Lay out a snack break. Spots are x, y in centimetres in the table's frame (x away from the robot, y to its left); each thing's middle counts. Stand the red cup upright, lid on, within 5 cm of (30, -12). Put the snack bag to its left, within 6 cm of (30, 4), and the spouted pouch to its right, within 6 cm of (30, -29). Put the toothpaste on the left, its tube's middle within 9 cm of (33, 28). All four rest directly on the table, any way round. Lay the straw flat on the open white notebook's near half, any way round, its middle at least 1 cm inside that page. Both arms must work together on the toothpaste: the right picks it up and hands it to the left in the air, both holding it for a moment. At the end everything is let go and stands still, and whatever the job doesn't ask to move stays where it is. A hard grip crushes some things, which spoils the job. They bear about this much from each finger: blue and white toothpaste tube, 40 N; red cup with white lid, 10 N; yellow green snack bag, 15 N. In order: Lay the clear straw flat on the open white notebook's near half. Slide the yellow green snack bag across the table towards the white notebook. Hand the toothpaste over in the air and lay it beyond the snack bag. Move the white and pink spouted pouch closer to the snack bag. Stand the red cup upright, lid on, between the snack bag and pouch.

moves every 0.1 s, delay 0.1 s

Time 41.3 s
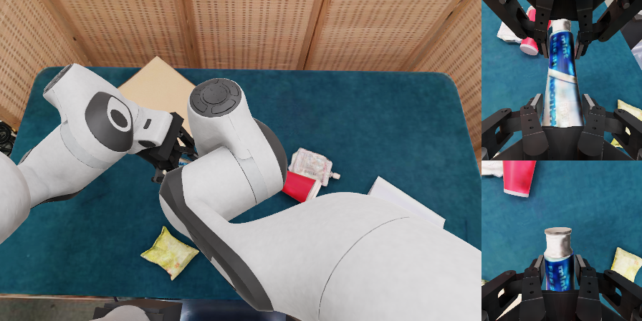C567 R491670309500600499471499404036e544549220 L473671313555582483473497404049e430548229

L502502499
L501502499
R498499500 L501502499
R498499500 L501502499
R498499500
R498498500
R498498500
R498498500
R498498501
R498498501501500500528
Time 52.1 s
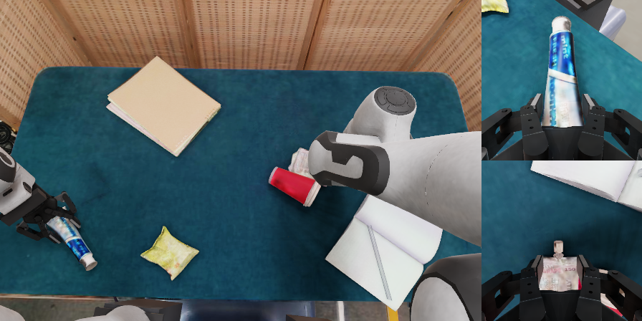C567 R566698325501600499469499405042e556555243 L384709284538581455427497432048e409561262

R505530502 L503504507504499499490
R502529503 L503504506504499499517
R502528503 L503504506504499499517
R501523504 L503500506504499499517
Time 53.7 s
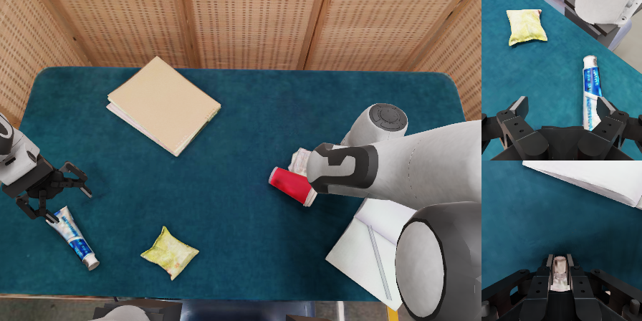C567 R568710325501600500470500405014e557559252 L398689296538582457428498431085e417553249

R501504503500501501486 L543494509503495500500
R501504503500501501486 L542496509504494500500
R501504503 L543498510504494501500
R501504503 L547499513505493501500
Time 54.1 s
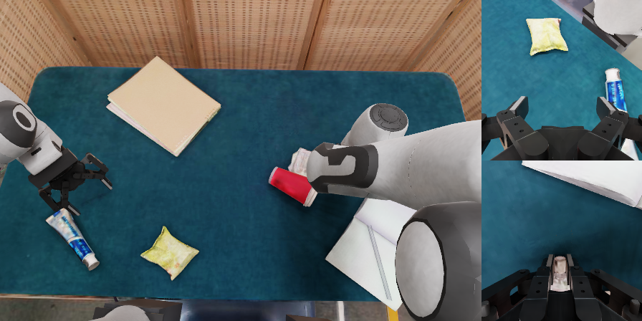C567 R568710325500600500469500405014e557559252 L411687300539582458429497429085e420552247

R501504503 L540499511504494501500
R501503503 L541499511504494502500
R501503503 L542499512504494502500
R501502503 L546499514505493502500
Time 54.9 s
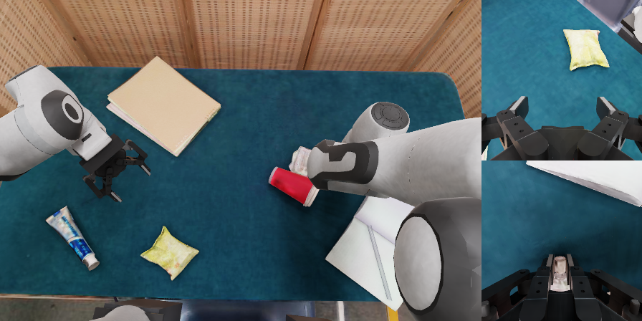C567 R568710326500600500469500405014e557560253 L435687309540583462434497425085e425552247

R503501504 L537499511504494502500
R504500505 L538499513504494501500
R505498506 L540499515504494501500
R506497507 L543498518504493501500
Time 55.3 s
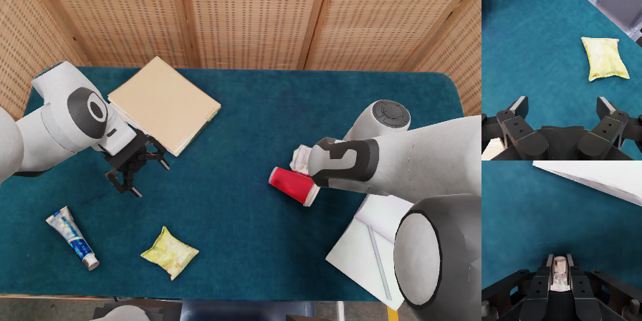C567 R569710328500600501469501405014e558560254 L446687312540584464436497423085e428552247

R506497505 L536499516503494501500
R505492505 L537500517503494501500
R505487505 L539501519503494501500
R505482505 L543503522503493501500
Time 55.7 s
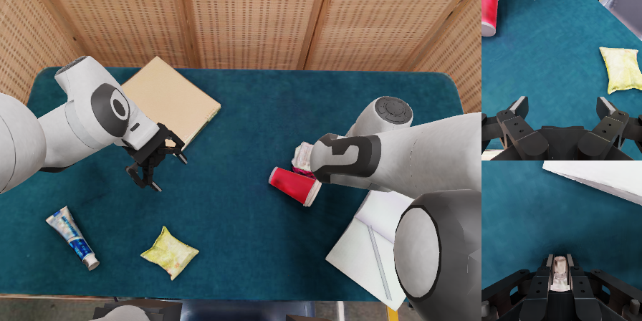C567 R570710330500600501469501405014e558561255 L458685316540585467439498421085e430552248

R505482504 L536504519502494501500
R504475501 L538505520502494501500
R503468499 L539505521502493501500
R502460497 L543504523503493500500
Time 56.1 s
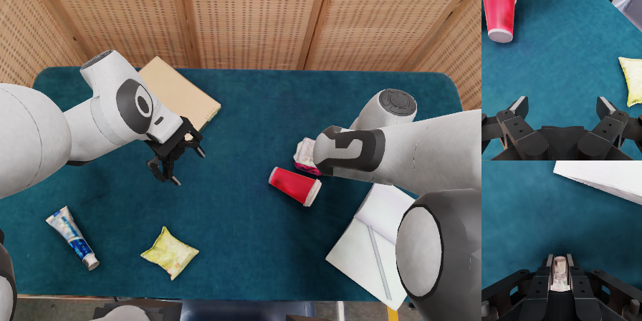C567 R572708333500600501468501405014e559561254 L469685320540586469441498419085e433552250

R501462496 L536504520502494500500
R501459494 L538504520502494500500
R501459492 L539504522502494500500
R501457491 L543503524502493501500
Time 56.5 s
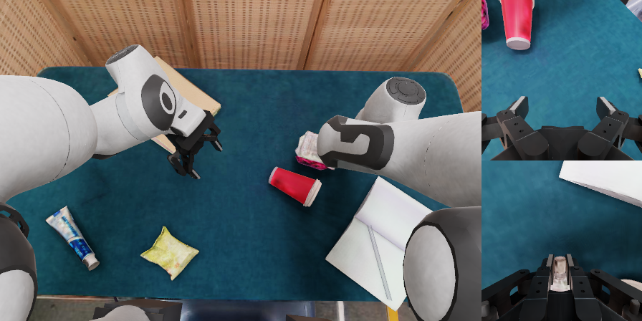C567 R572700334499600501468501405014e558558250 L480685324540587471444498417085e436554253

R501462491 L537504521502494500500
R501467491 L535504520502494500500
R501472490 L531504518502494500500
R502477490 L528503517502494500500
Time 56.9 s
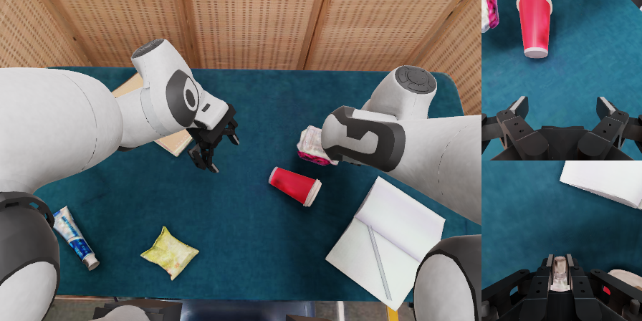C567 R572693334498600501468501405014e558555245 L491685328539588472446498416085e439556256

R502479490 L525503516502494499500
R502481490 L521503514502495499500
R502482491 L517503513502495499500
R502483491 L514502512502495499500
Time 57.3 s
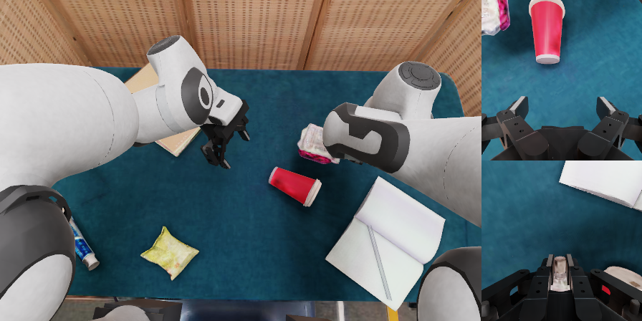C567 R572690334498600501468501405014e557555243 L498685331539588473448498415085e441557259

R502485491 L513502511502496499500
R502486491 L513502510502496499500
R502486491 L513502510502496499500
R502486491 L514502510502496499500
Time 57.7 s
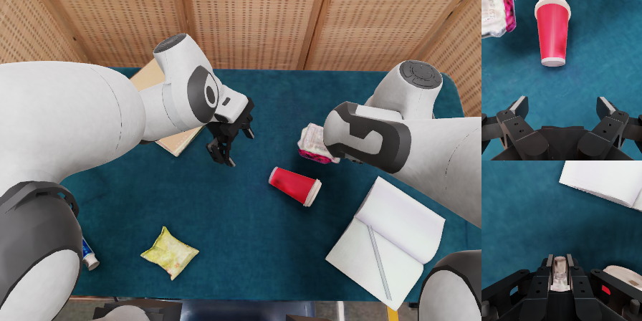C567 R572689334498600501468501405014e557554242 L500685333540588474448498414085e442558260

R502486491 L511502509502496499500
R503486491 L508502508502496499500
R503486491 L505502507502496499500
R502488492 L504502506502496499500
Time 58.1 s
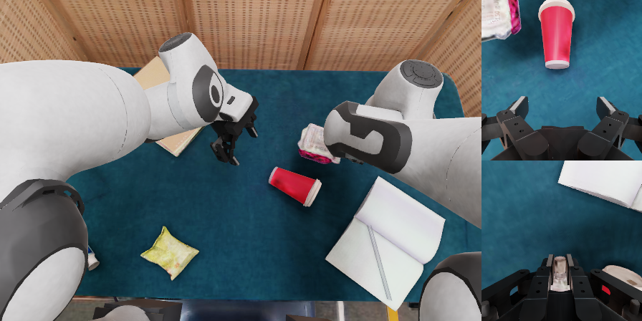C567 R572688334498600501468500405014e557554242 L503685333540588474449498414085e442559261

R502490493 L504502506502496499500
R502492493 L504501506502496499500
R502493493 L504501506502497499500
R502493493 L504501506502497499500
R502493493 L504501506502497499500
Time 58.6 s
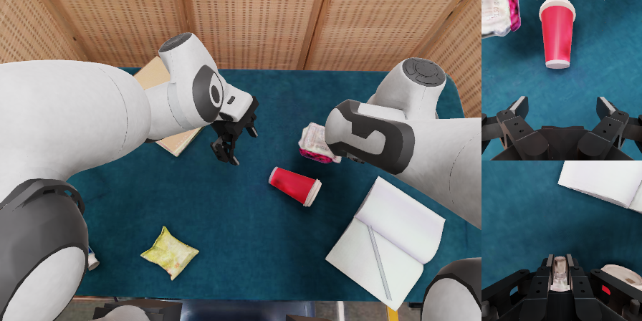C567 R572688333498600500468500405014e557554241 L503685334540588475449498414085e442559261

R501493494 L504502505502497499500
R500495495 L504502505502497499500
R498497496 L503502504501497499500
R498500496 L503501503501497499500
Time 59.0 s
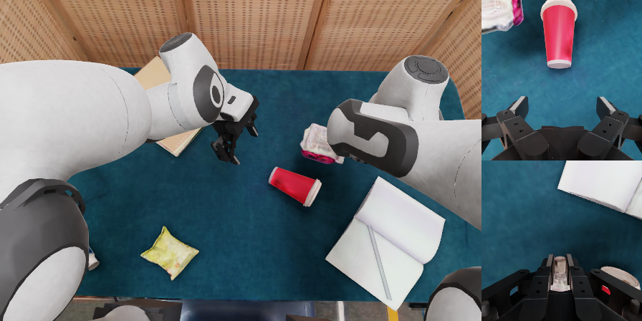C567 R573686333499600500469500405014e557553240 L503685334540588475449499414085e442559261

R498502497 L502501504501497499500
R498502498 L502501504501497499500
R498502498 L502501503
R498502499 L502501503
R498502499 L502501503
R498502499 L502501503
R498502499 L502501503
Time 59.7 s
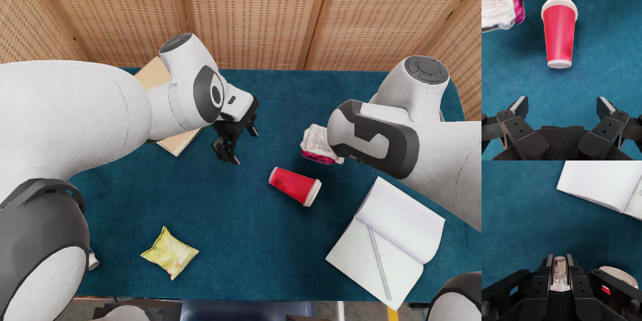C567 R573685332499600500470500405014e557553239 L503685334540588476450499413085e443559261

R498502499 L502501502
R498502499
hold
hold
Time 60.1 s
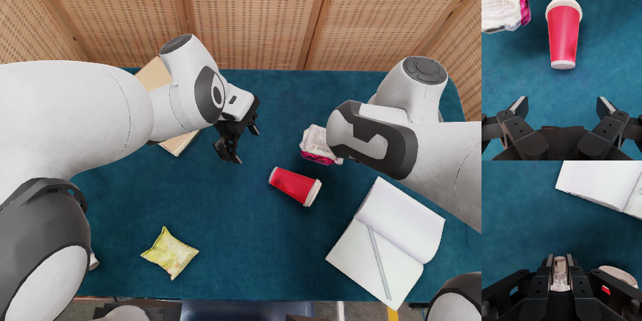C567 R572686332500600499469499405014e557553239 L504686335541588477452500413085e443559261

L498499500
L498499499
L498499499
L498499499
L498499499
R499499498501497500490 L498499499
R498498494501495500490 L498499499
R494494484501489500490 L498500499
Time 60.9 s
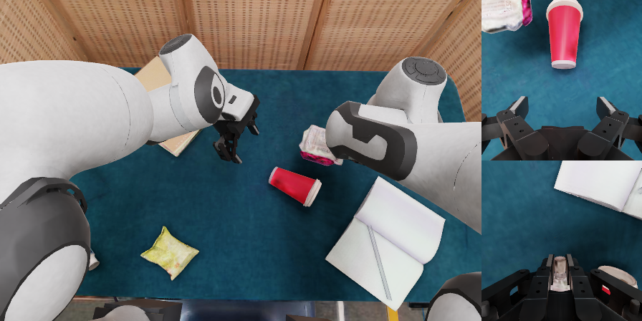C567 R572686331500600499469499405014e557553238 L504686335541588477452500412085e443559261

R491491475501483500490
R487487465501478500490
R484485458501474500490 L500500498
R487487467501480501490 L500500498
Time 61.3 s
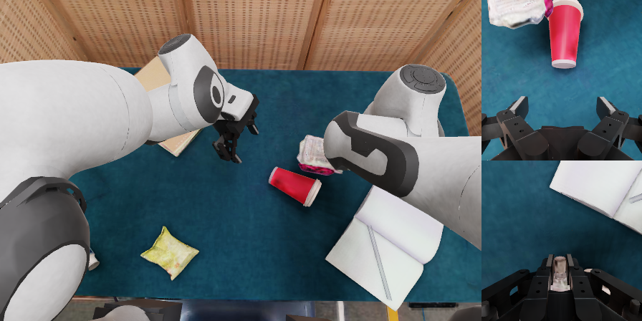C567 R570684325500600499483499401014e556551233 L504686335541588477452500412085e442559261

R486488464501478501490
R484489462501476501490
R480492458501472501490
R476494454501471500490
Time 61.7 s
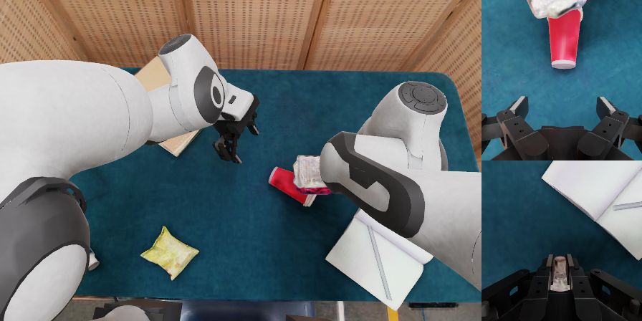C567 R566682315500600499505499400014e555549222 L504686335541588477452500412085e443559261

R482495466501478500490
R481496467501478500490
R480498466501476500490
R485498474501481500490
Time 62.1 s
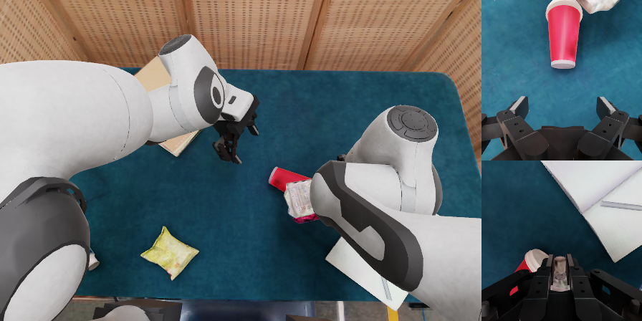C567 R559681304500600499527499404014e554548211 L504686335541588477452500412085e443559261

R483500472502479500490
R481502471502476501490
R478512473502474501490
R477521475502474501490
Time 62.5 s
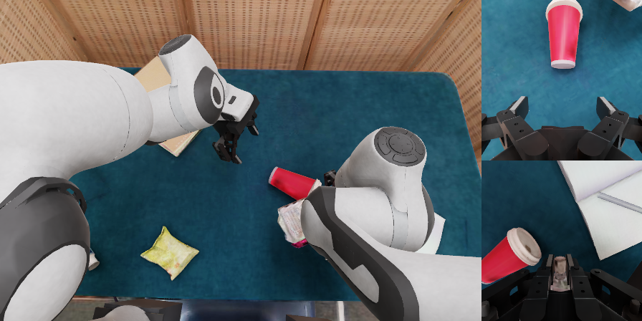C567 R554683295500600498547499412014e554548204 L504686335541588477452500412085e443559261

R479532484502480500490 L502500498
R481539491501485500490 L504500497
R486538497500489500490 L505501496
R489540501499493500490 L514503492501500501500
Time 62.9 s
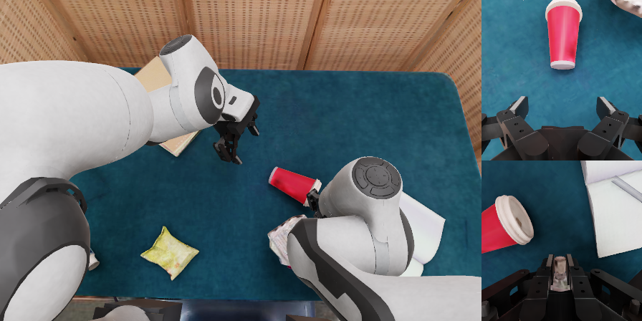C567 R547691289500600501562501421014e554548205 L504686335541588477452500412085e443559261

R491542504499495500490 L522505488501500502500
R494540506499497500490 L533508482501500503500
R496537505 L540510478501500503500
R497527506 L531509484501499503500
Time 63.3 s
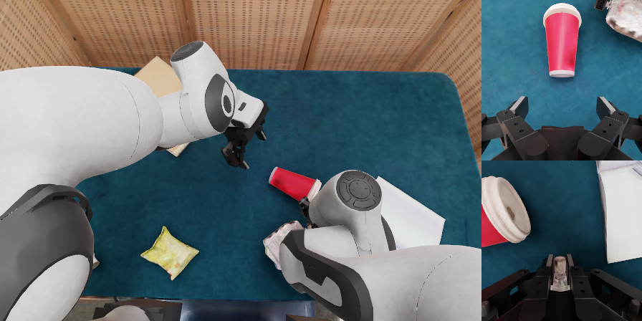C567 R545702287500600501565501424014e552548220 L512687330540589477450500413085e445559261

R497521507 L531511485501499503500
R497518509 L532513485501499503500
R497515510 L535516484501499503500
R497513510 L539520482501499504500
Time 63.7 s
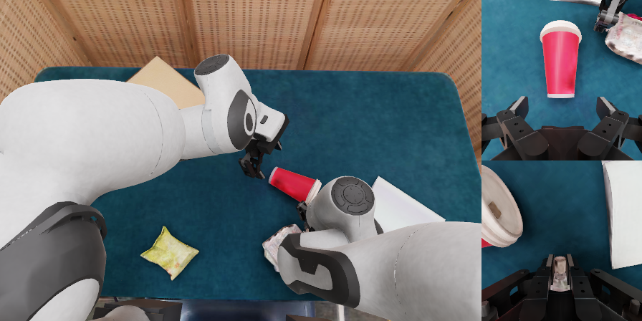C567 R545707287500600501565500424014e551550228 L520689325538590478450500413085e448559260

R497509509 L536525484501499503500
R497507509 L532530487501499503500
R498505509 L524535492
R498504508 L519538495
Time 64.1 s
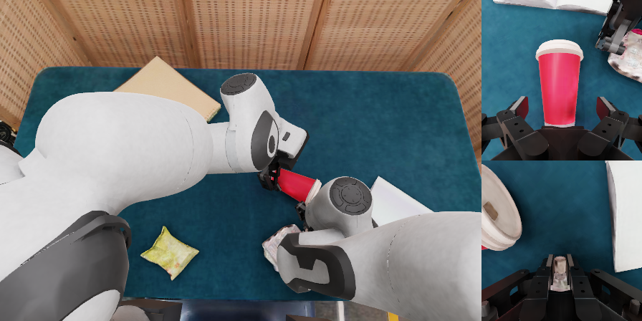C567 R545709287500600500565500424014e551550231 L530695318536591480450501413085e453562261

R498504508499499501520 L517537498
R498504508499499501520 L517534500
R498500508499499501519 L517529502
R498496507499499500511 L518524503
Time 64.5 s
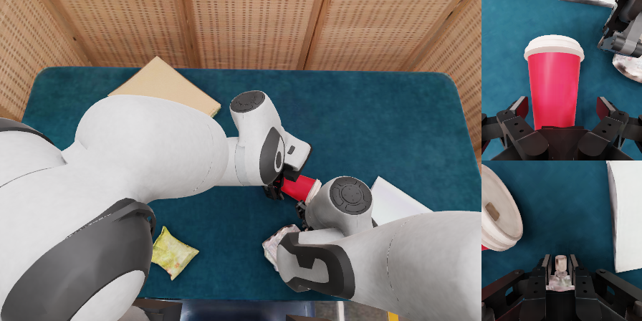C567 R545709288500600501565500424027e551550231 L532703316535592480450500413085e456565265

R499488506499500501500 L517519504
R501479505499502502500 L516515504
R505474506498507505500 L514511505
R509472506498511507500 L512509505
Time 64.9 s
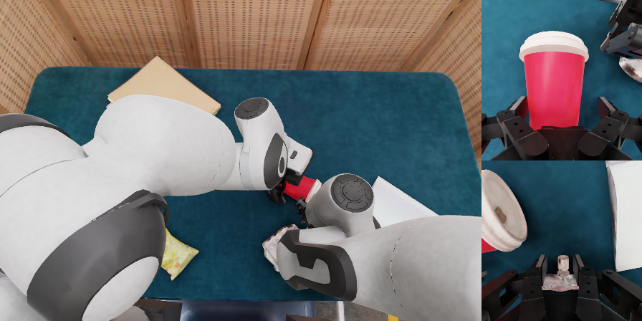C567 R545706289500600501564501423034e551550228 L534707315535592480450500413085e458568268

R514477507498516510472 L511507505
R516482507498519513472 L510506505
R517488508497521515476 L510506505
R516491509497522515485 L510506505
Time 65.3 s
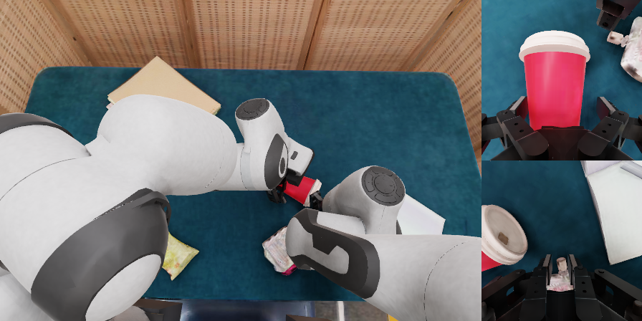C567 R551700290490599502546506411012e555548219 L534708315535592480450500413085e458568268

R516492510497522515494 L509506504
R515492511498522516500 L507505503
R515491512499522516500 L503503502
R515491513499522516500 L500501502
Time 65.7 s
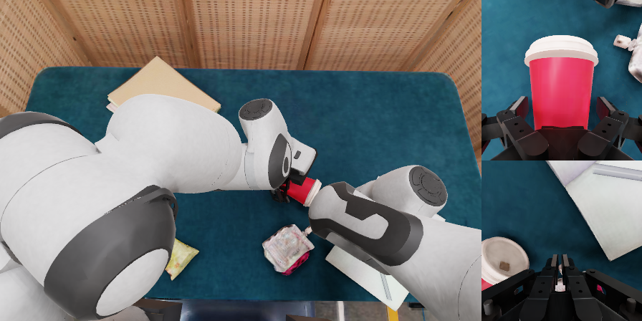C567 R556698291479598503524508403006e557548218 L537709316536591480451500413085e459570269

R514491515499522516494 L498499502
R514491516499523516514 L498498502
R510494518500523516500 L497498502
R507497520500523516500 L498498501
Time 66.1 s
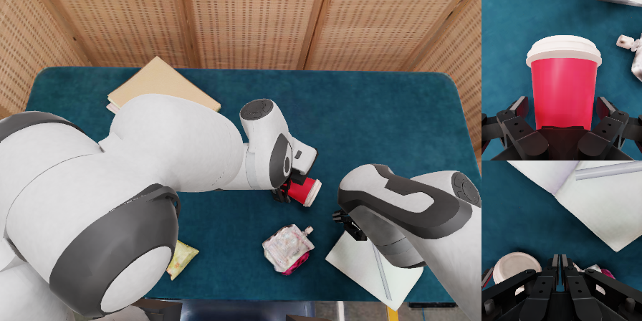C567 R560696293467594509498509400008e559548218 L537710316536591480451500413085e460570270

R501501523500523515494 L498499500
R496505525499523515486 L498499499
R493508527499522514487 L498499499
R492510527499520513500 L498499499
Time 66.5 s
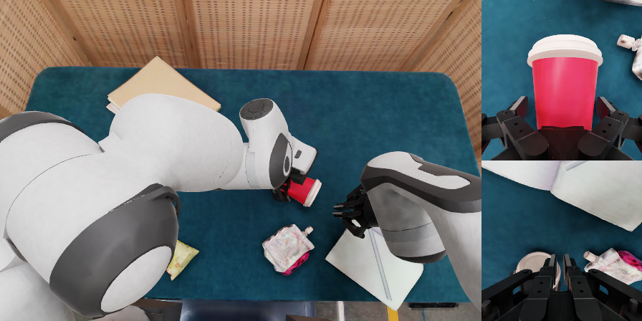C567 R560695297456588519471506405008e560549220 L537710316536591480451500413085e460570270

R494509523500514509500 L498499500
R494508522501510507500 L498499500
R494507520501507505500 L498499500
R493506520501506505494 L498499499
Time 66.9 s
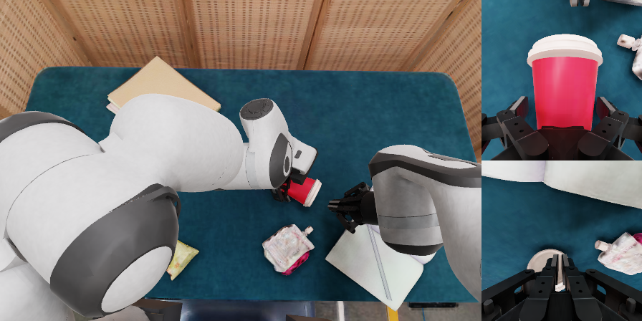C567 R558697300452584525455501411006e559549226 L537710316536591480451500413085e460570270

R494505518502504504514 L498498499
R493505517502502503500 L498498499
R492505517502501502500 L498498499
R493504516502500501494 L498498499
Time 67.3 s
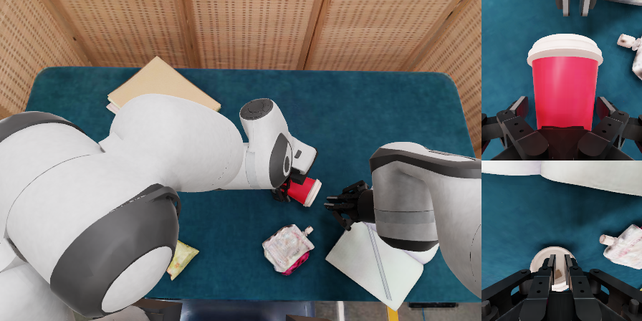C567 R556698302451583527451499413016e558550228 L537710317536591480451500413085e460570270

R494504515502500501486 L498498499
R495504514502500501488 L498498499
R497504513 L499498499
R498503512 L499498499
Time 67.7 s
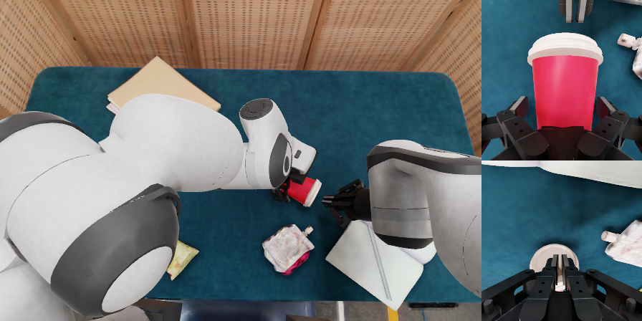C567 R555698303451583527450499413006e558550229 L537710317536591480451500413085e460570270

R498503512 L499498499
R498503512 L499498499
R498503512 L499498499
R498503511 L499498499
R498503511 L499498499
R499503510 L499498499
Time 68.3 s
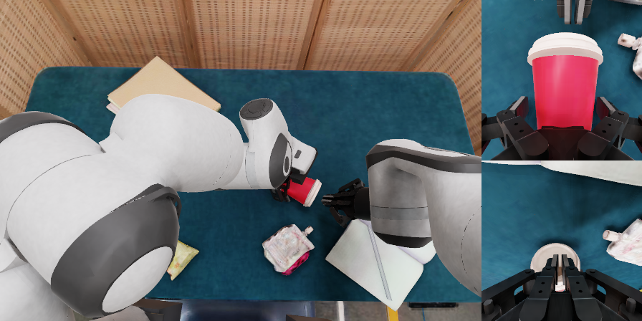C567 R555698304451583527450499413006e558550230 L537710317536591480451500413085e460570270

R499503508 L499498499
R499503507 L499498499
R499502507 L499499498
R499502507 L499499498
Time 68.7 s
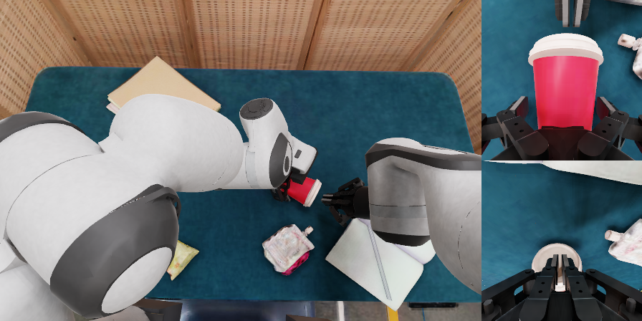C567 R555698305451583527450499413006e557550231 L537709317536591480451500413085e460570270

R499502507 L498500498
R499502507 L498500498
R499502507 L498500498
R499502507 L498500498
R499502507 L498500498
R499502506 L498500498
R500502504 L498500498
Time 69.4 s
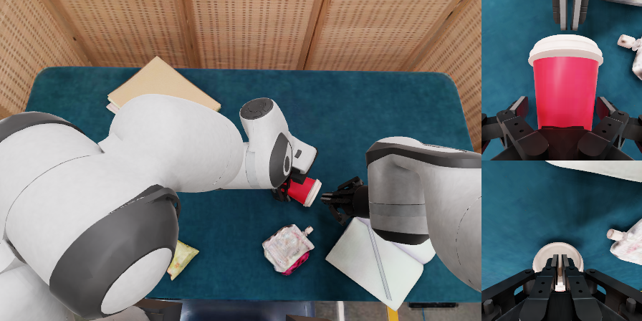C567 R554698306450582528450500413006e557551231 L537709317536591480451500413085e460570270

R501501502 L498500499
hold
hold
hold
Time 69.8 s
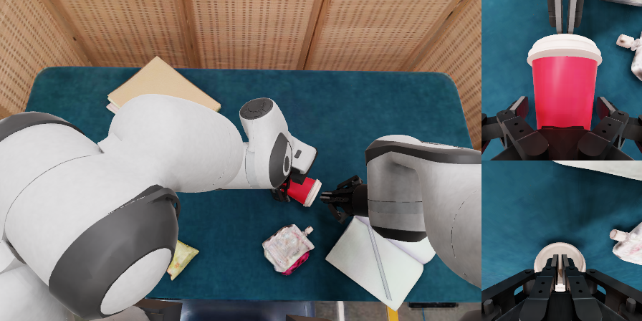C567 R554699306450582528451500413006e557551233 L536709316535591480451500413085e460570269

hold
L499500499
hold
R500499500
L500500499
R498499501 L500500499500500500482
R497499502 L500500499500500500482
R495499502 L500500499500500500485
R494500503 L500500499500500500494
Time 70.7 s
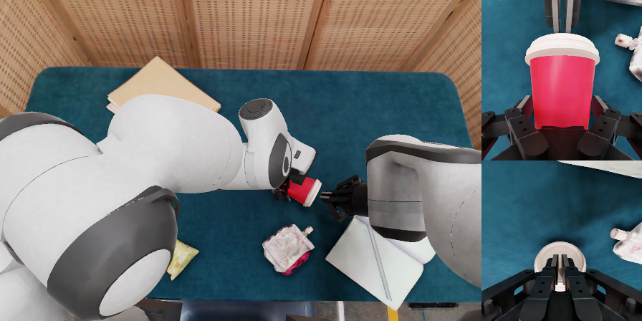C567 R554699307450582528451500413006e557551233 L536709316535591480451500413070e460570269

R494500503
R494500503
R494501503
R494501503
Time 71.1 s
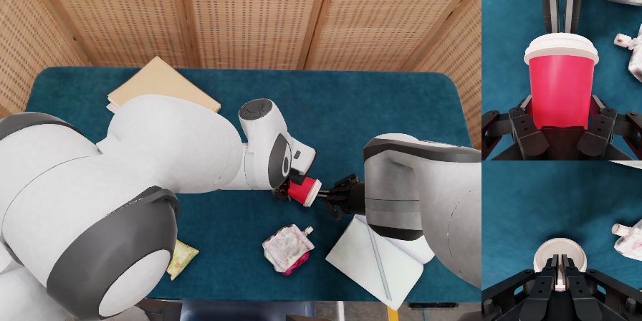C567 R552698308450581529451500413006e556551233 L536709316535591480451500413067e459570269

R494502503
R494502503
R495502503
R496502502
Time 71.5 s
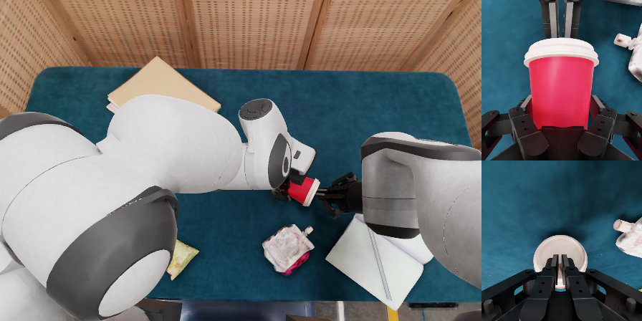C567 R551698309449581529450500413006e556551233 L536709316535591480451500413067e459570269

R497502501
R498502501
R498502500
R499502500
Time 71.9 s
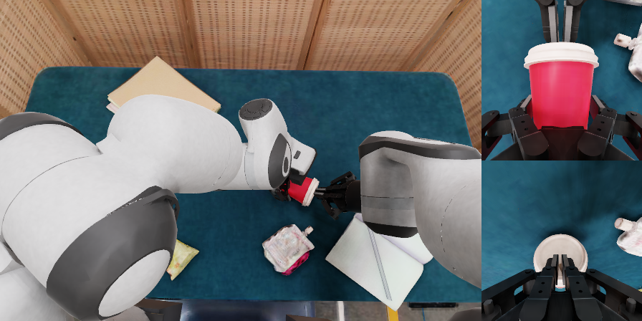C567 R550698309449581529451500413006e556551234 L536709316535591480451500413067e459570269

hold
hold
hold
hold
hold
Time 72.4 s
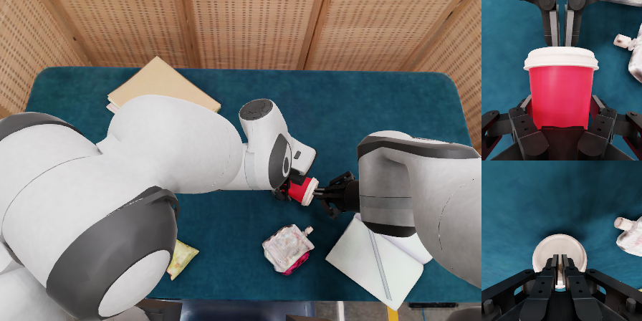C567 R549699309449581528451500413006e555551234 L536709316535591480451500413067e459570269

hold
hold
hold
hold
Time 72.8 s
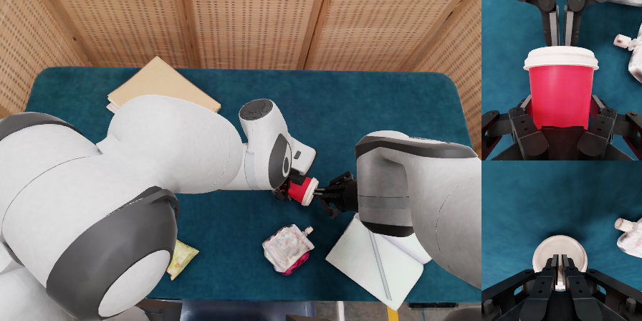C567 R550699309450582528451500413006e555551234 L536709316535591480451500413067e459570269

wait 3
R498499501
R497499501
R496500502
R496500502
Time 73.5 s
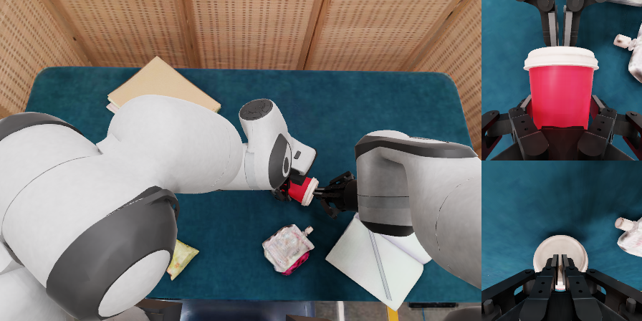C567 R550699309450582528450500413006e555551234 L536709316535591480451500413067e459570269

R495500502
R495500503
R495500503
R495501502
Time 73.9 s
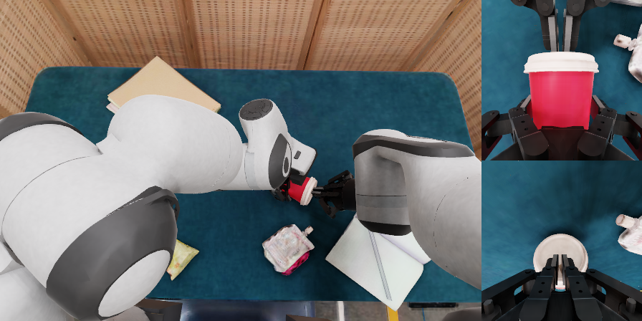C567 R549698310450582528450500413006e555551234 L536709316535591480451500413067e459570269

R495501502
R496501502
R496501502
R496501502
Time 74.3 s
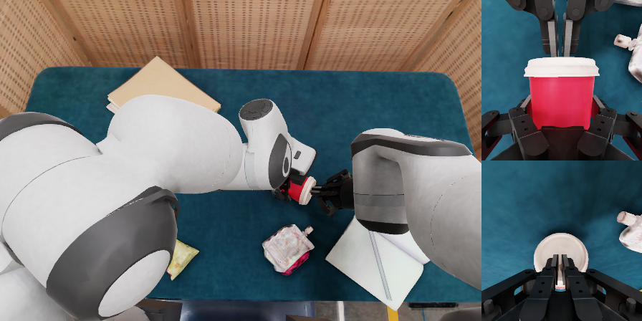C567 R548698310450582528450500413006e555551234 L536709316535591480451500413067e459570269

R496501501
R496501501
R496501501
R497501501
